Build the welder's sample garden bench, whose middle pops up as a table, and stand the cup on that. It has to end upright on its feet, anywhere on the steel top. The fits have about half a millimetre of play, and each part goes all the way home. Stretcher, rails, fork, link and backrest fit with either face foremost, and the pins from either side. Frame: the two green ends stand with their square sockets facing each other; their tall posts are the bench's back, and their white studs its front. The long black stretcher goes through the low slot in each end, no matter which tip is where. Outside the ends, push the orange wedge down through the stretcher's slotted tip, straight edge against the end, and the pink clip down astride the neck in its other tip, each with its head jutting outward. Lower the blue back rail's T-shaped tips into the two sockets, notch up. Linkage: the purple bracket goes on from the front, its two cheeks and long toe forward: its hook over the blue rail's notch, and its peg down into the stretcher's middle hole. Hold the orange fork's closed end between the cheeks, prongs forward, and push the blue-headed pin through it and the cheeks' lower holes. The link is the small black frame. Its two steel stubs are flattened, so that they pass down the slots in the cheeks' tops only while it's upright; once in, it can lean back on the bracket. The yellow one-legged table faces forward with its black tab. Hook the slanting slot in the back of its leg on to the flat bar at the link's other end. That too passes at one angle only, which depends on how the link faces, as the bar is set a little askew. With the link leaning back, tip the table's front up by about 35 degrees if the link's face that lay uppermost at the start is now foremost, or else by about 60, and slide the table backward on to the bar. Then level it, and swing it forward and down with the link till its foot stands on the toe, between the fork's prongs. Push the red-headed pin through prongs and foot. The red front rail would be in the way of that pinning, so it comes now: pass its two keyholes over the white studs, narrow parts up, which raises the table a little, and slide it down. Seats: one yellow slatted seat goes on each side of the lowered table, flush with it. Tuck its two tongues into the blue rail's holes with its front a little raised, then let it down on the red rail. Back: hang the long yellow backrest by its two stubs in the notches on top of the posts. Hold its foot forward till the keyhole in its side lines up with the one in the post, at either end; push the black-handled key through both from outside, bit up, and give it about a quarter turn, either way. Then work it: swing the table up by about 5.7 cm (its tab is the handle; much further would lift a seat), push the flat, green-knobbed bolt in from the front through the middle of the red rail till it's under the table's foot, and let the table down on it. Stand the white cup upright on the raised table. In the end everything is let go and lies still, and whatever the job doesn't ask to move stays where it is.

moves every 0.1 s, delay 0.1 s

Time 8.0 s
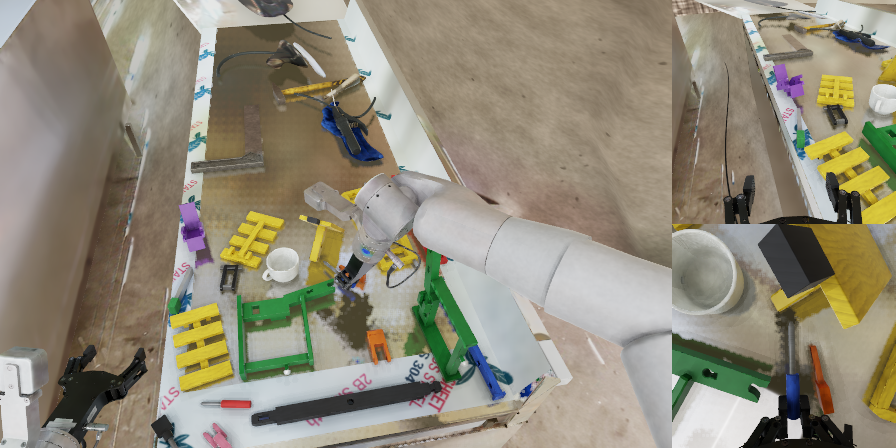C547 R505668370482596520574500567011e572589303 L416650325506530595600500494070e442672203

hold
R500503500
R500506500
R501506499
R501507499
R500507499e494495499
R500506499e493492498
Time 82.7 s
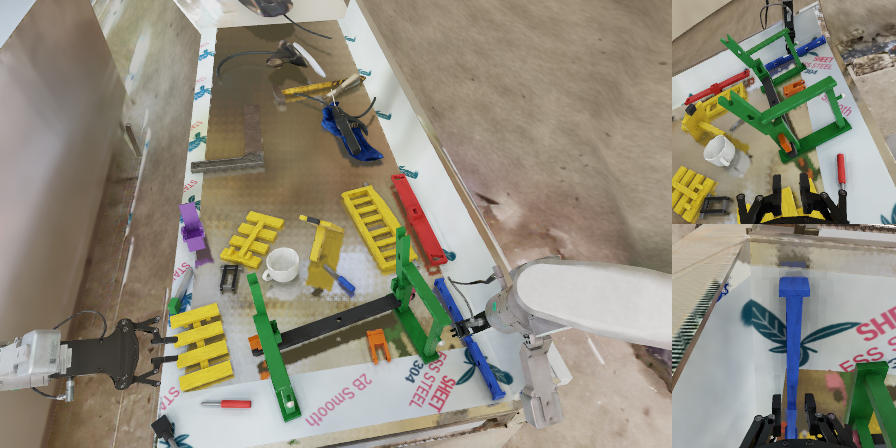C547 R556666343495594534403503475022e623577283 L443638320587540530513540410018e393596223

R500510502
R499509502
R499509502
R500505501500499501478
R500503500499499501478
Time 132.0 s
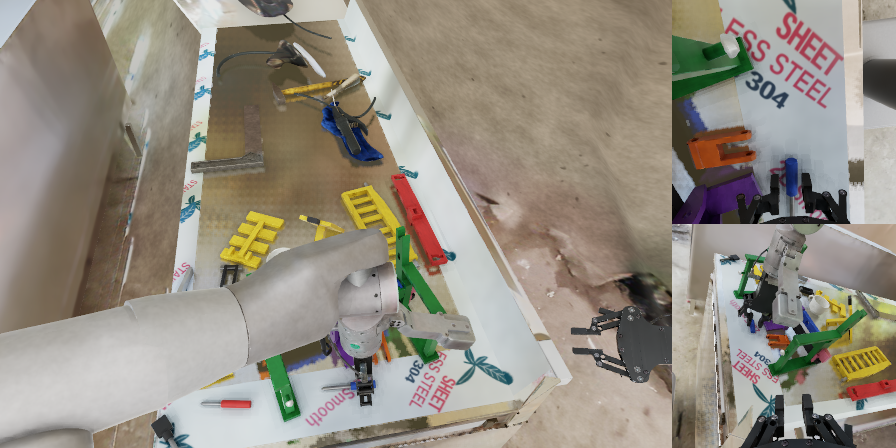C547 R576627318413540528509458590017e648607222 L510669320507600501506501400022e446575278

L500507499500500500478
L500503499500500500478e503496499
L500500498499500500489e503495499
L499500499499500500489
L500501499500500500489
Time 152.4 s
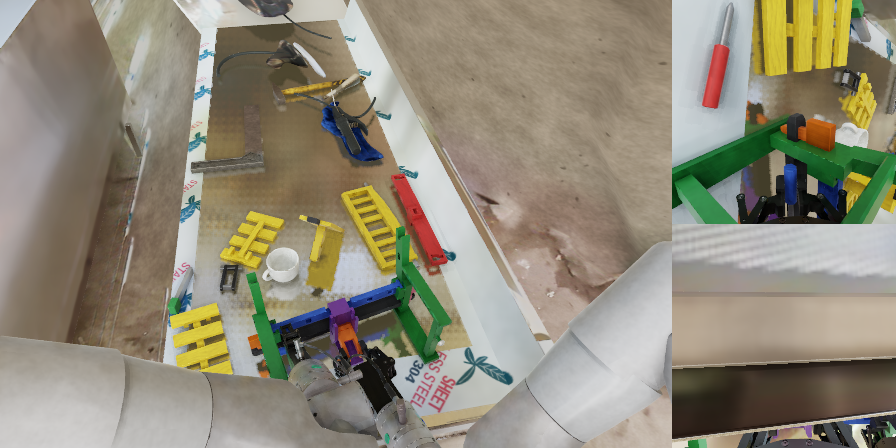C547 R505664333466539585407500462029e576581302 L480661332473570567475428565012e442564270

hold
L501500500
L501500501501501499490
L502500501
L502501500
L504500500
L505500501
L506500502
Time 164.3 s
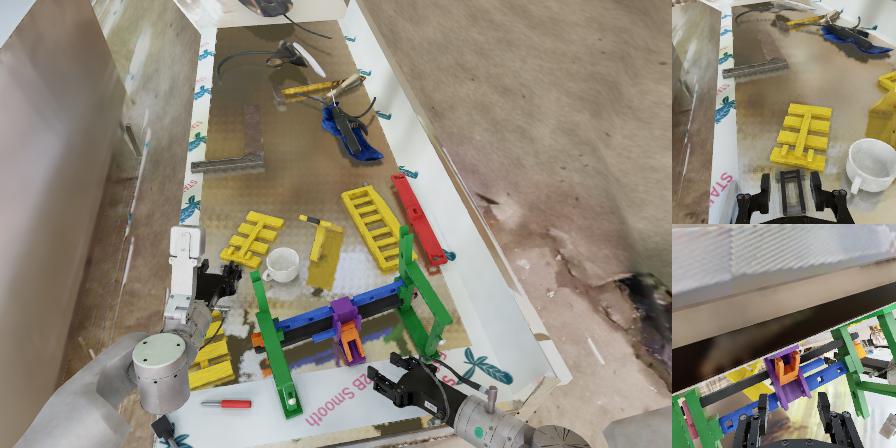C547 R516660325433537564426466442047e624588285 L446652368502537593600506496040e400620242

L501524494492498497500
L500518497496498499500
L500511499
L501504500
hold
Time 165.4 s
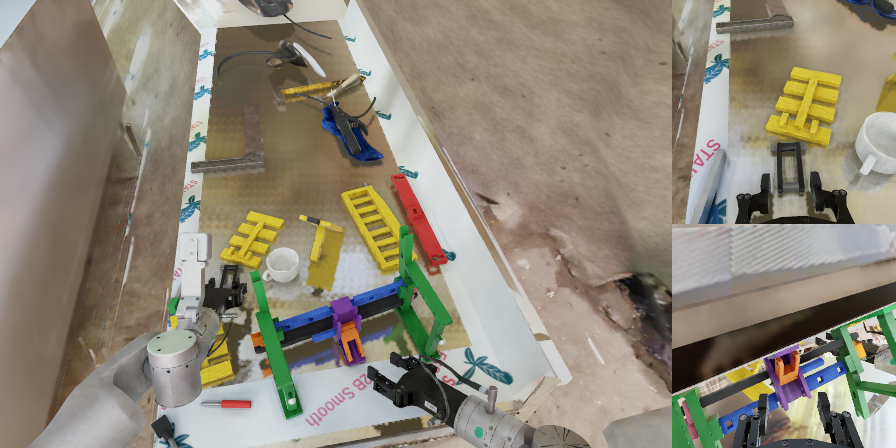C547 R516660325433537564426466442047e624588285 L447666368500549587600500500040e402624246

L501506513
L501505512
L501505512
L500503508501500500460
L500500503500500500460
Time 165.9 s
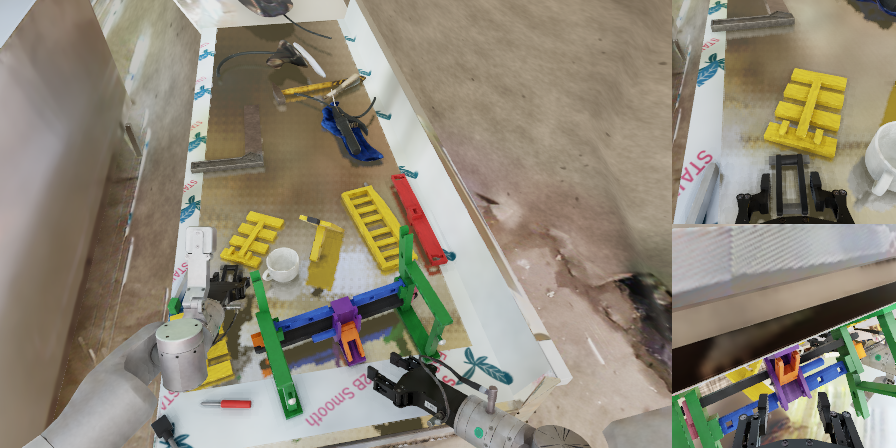C547 R516660325433537564426466442047e624588285 L447669374500550587600499500040e405625250

L500500500500501500472
L501499500500501500472
L500500500500500501472
L499496500
L500493500
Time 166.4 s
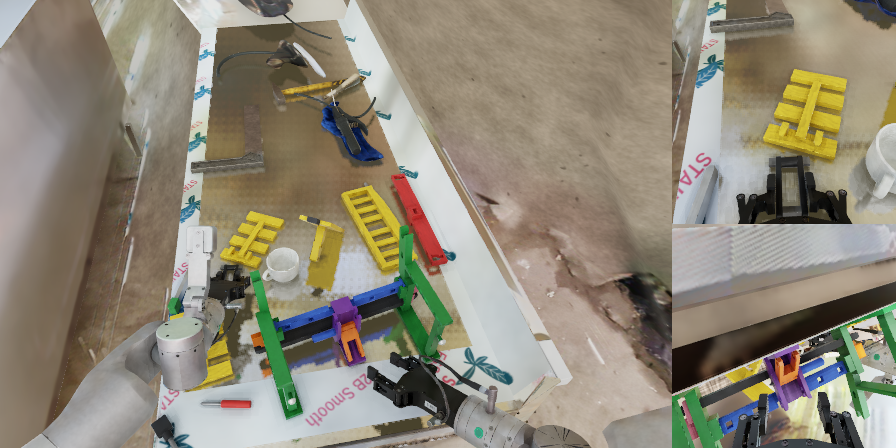C547 R516660325433537564426466442047e624588285 L447669374500550587600500500029e406625250

L501488501
L500485501
L500481501
L500480500
L500486500e499501498
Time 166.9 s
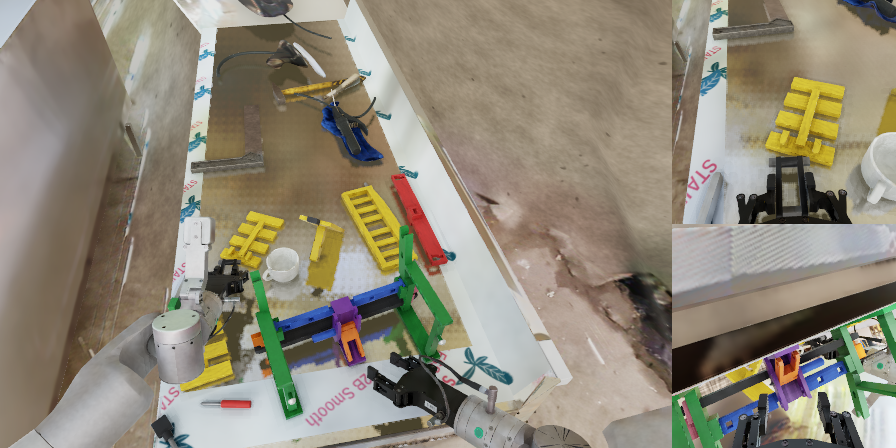C547 R516660325433537564426466442047e624588285 L447665374500550586600500500029e405624251

L500494501e500504499
hold
hold
hold
hold
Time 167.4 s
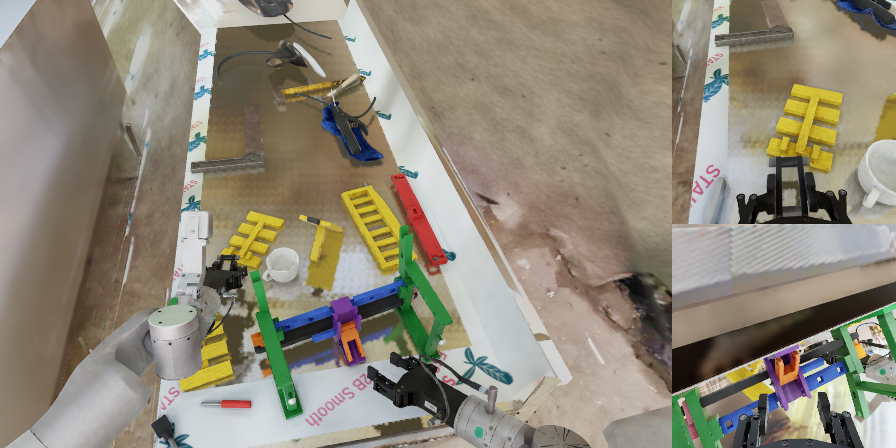C547 R516660325433537564426466442047e624588285 L447662375500550587600500500029e405623250

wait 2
R497492502501498500500 L502492501500501501490
R494484504503496499500 L503484503500503502490
R491471508505493498500e515498485 L506471507500507506490
R489464509506491498500e519500481 L509465509499510509490
R489458513508490498500 L512455511499514514490
R488457514509488496500 L515450510499517517490
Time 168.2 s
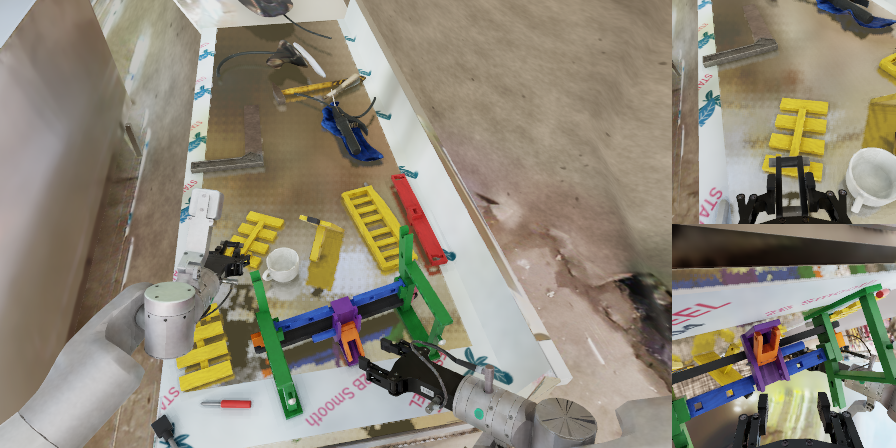C547 R512651325427537558432471433047e628587281 L449653376504552585599508490029e405620253

R488449518510483493500e508487486 L518446508499520520490e508468517
R489443521511479490500e505484488 L520447506498522523490e510461517
R504440531510478486500 L522452503497523524490
R514442535509476480500 L522454501498523525490
R532447540503482479500 L520459498498523525490
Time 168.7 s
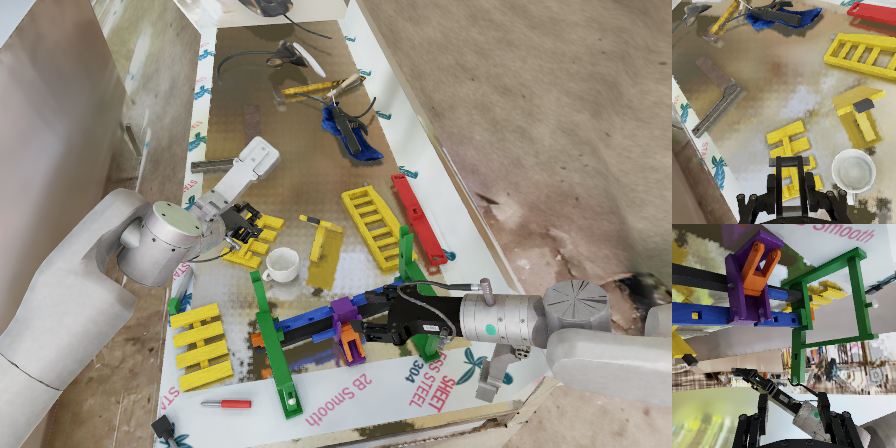C547 R507630331417544533459490409047e631578275 L460631379515561578578541452029e409601261

R544454538497488478500 L521464496497523525490
R551464531492496482500 L520471493497523526490
R551470525489502486500 L521475491497524526490
R547477513485505492500 L521483487497523526490
R542479506483508496500 L522487485497523525490
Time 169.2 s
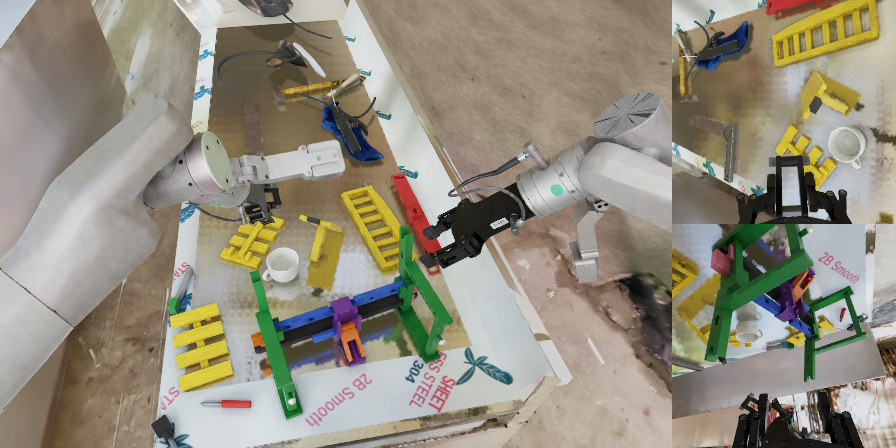C547 R532610345433574507476487404047e621563275 L473616374516575564518562423029e422575265

R533485501484509500500 L524494482497524525490
R525488499487509502500e505505499 L523499481497524526490
R517496497490507503500e509510499 L525506477496524526490
R510501498492505505500 L527510474496524525490
R505503498495503503500 L528517471496524525490
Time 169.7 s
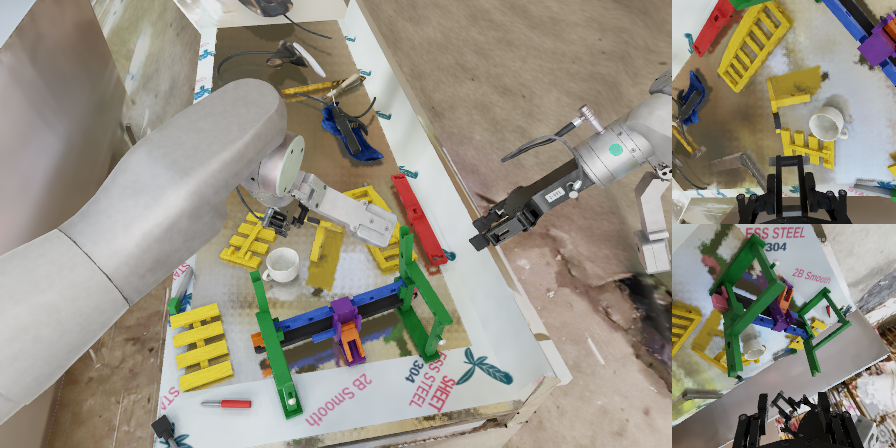C547 R545604344433575498464466413047e621562275 L484615365506584555462553424029e433564266

R502501500 L528522469496524525490
L526527467496523524490
L524528468496522523490
L521530470496518519490e527487498
L518530473497515516490e526488498
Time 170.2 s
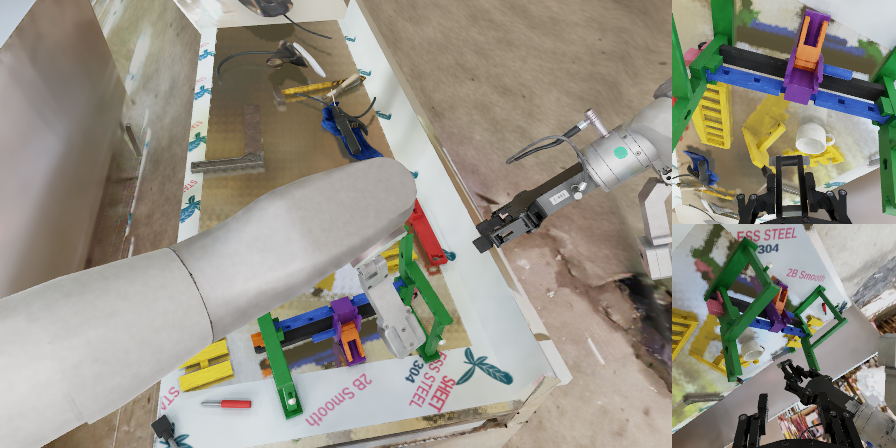C547 R546605344431573496463461416047e622563275 L499628349490587549415518450029e446558266

L511526478498511513490
L509524481498509509490
L505520490499505505490
L501519496
L499511499
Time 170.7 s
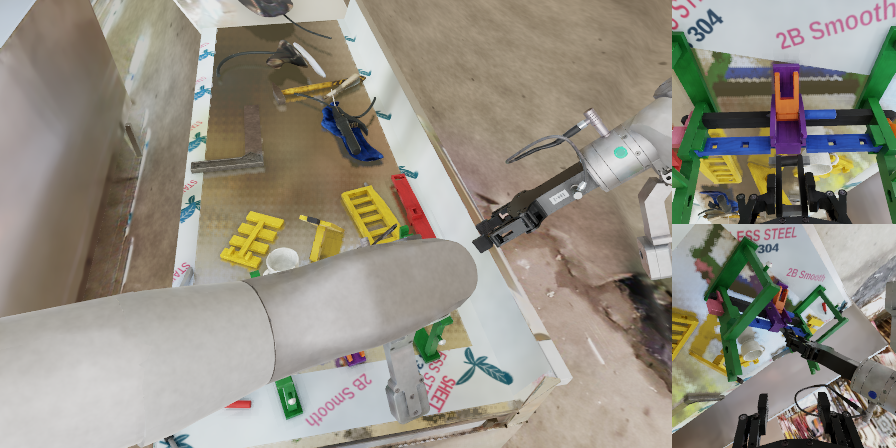C547 R546605344431573496463461416047e623563275 L504640340483586548407502464029e454556267

L499505498e504497498
Le503496497
hold
hold
hold
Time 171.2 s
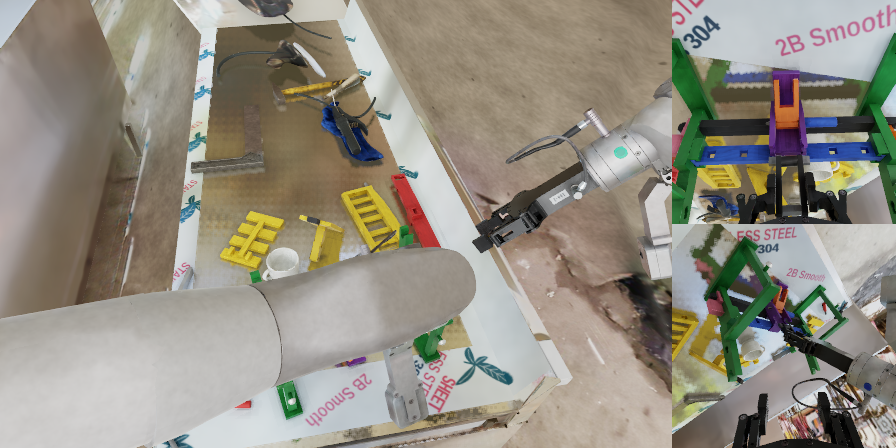C547 R546605344431573496463461416047e623563274 L504642340483586548407501464029e455556267

L500500500
L501500500501501501490
L501502500
L501504500
L500504500
L500505500
L500505500
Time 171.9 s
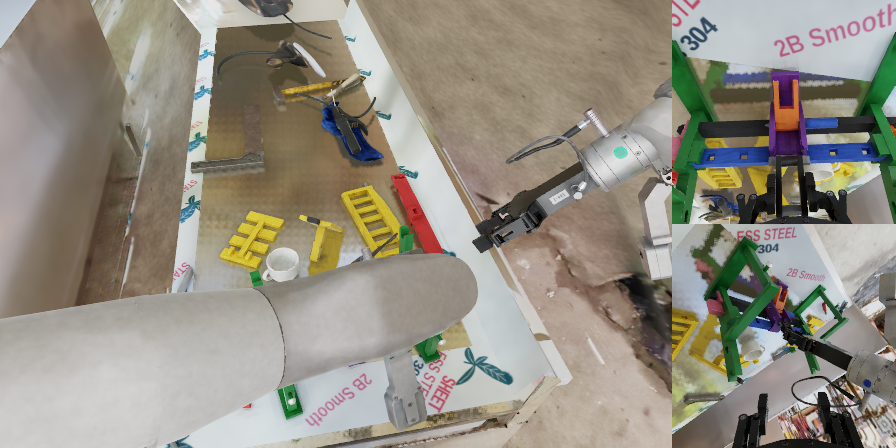C547 R546605344431573496463461416047e623563274 L504643340482585549406501465028e455556267

L500506500
L501506500
L501506500
L500505500
L500505500
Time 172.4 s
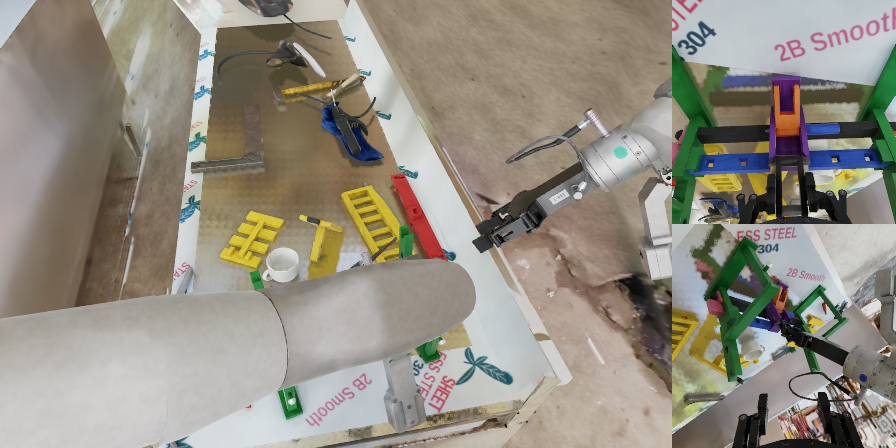C547 R546605344431573496463461416047e623563274 L504645340482585549406501465028e456557268

L500506500
L500506500
L500505500
L501505500
L501504500
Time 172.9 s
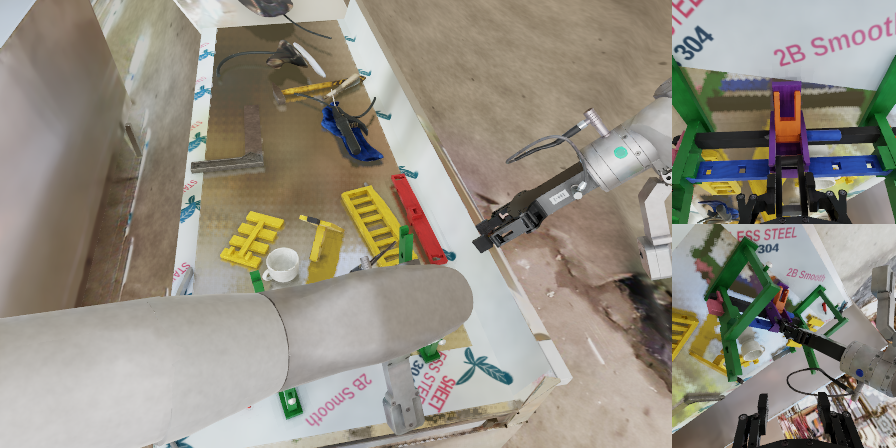C547 R546605344431573496463461416047e623563274 L504647340482585549406501465028e456557269

L500503500
hold
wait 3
L500501501495500498490
L499500501491501497490
L499500502489500495490
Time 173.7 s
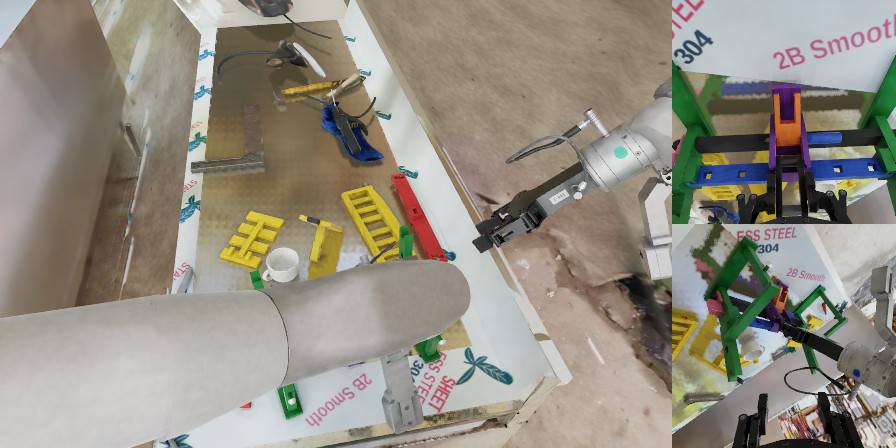C547 R546605344431573496463461416047e623563274 L504648340484588545406500466028e456558269

L499500502489500495490
L499500502493500497490
hold
hold
hold
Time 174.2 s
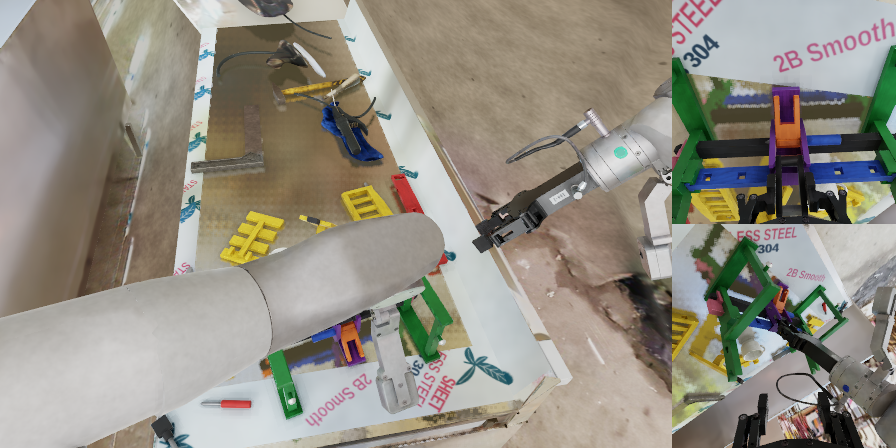C547 R546605344431573496463461416047e623563274 L504648341488593535406501466028e453561271

hold
L500500500500500500520
L500500500500500500520
L500500499500500500517
hold
hold
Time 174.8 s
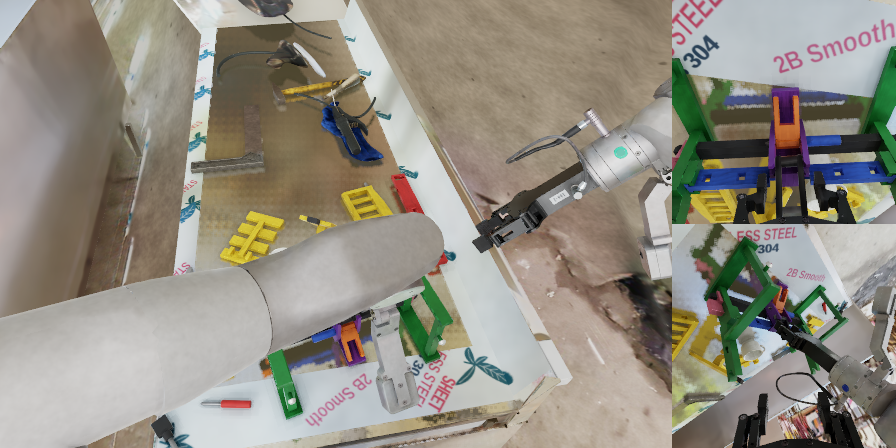C547 R546605344431573496463461416047e623563275 L504648341488593535406501466047e453561271

hold
hold
R496498503498504502475 L501491497
R492495506496508503475 L502483495
R488495509493511505484 L502472491502503500500
R485494511492514507500 L500466487503506500500
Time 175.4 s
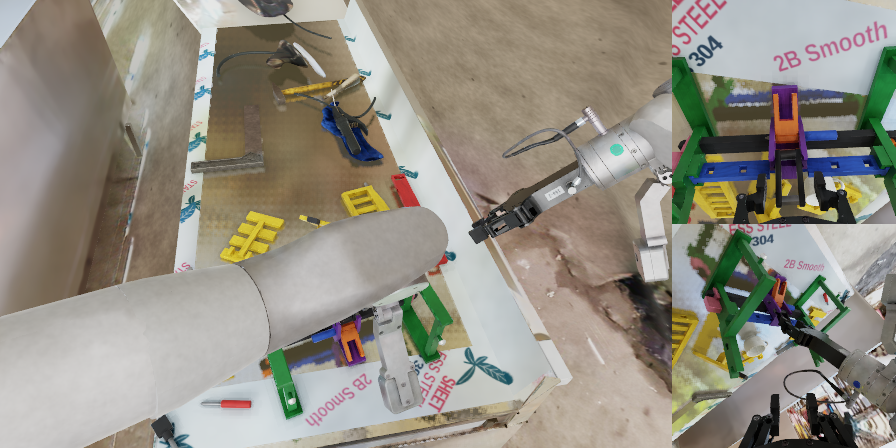C547 R544604345429570499458456421024e623564275 L504644339489593535406501467047e451559268

R484497511491516507500 L493462480508514499500
R484499509489516507500e497496499 L487460476512522498500e455474455
R482501510488517507500e494490498 L484461471513526498500e444484450
R481502513488519506500 L482462471514527498500
R477503514486522508500 L485469472512525497500
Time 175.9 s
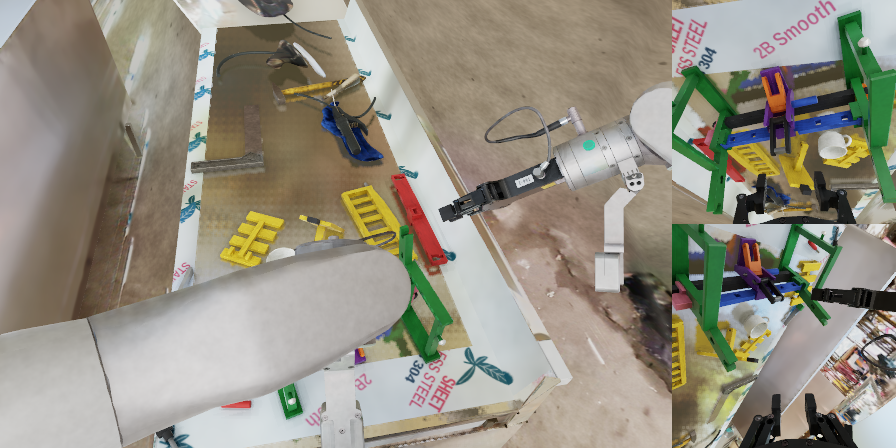C547 R534602351420560510445435448023e622563275 L499625328506585552400505502047e433551251

R476506517485525508500 L487472474511522498500
R475510518484527508500e497499502 L489477478509518498500e454529474
R474513517483527509500e501509507 L490480481508515498500e460533480
R473516515482526512500 L493486486506512498500
R474521516482526511500 L495489488504509499500
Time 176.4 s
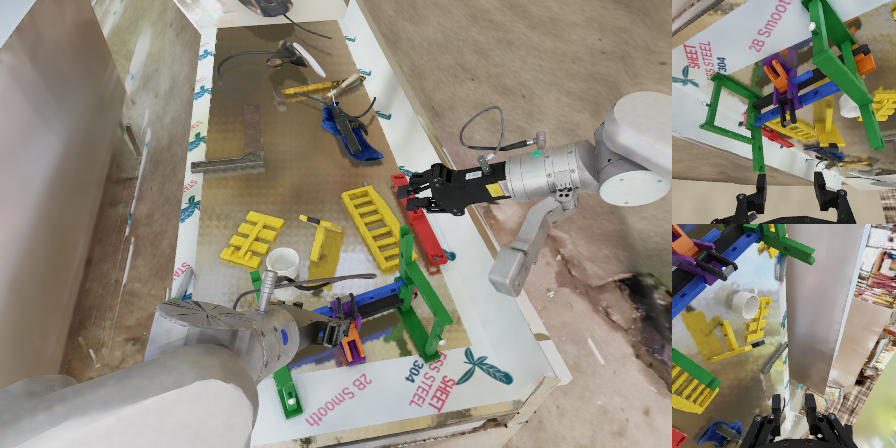C547 R522604362421551534446416499023e618560276 L494613317528575560407504537047e410561235

R472523516482526510500e491512518 L497494494502505499500
R471526516482526509500e488516522 L499497498e495508501
R470529515482526511500
R470533515483526511500
R471533514484524510500
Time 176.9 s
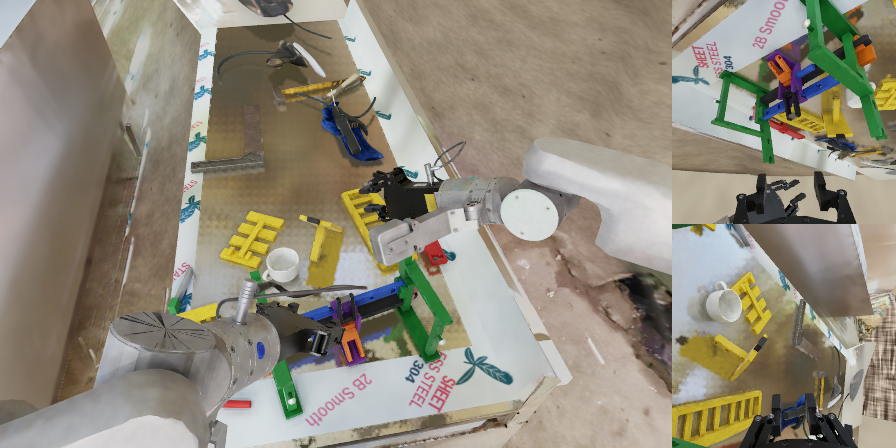C547 R510614371432550554473415545023e613564284 L493610315532573561410504543047e405566233

R473533513485522508500
R476531513487520507500
R477529511488517507500
R482528508490514506500e477524518
R485525507491513505500e480523515
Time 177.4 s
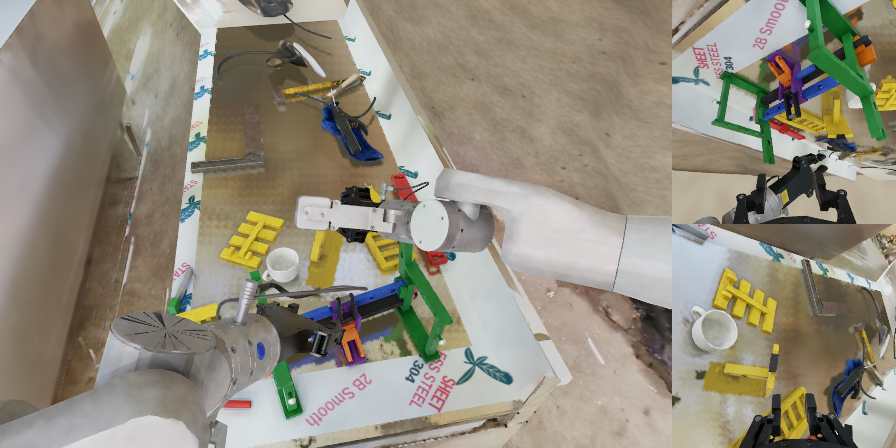C547 R498628379448556565510429569023e597571295 L493610315532573561410504543047e405566233

R488523504492510504500
R489518504495508503500
R494510502497504502500 Le499503504
R497504500 Le499503504
hold
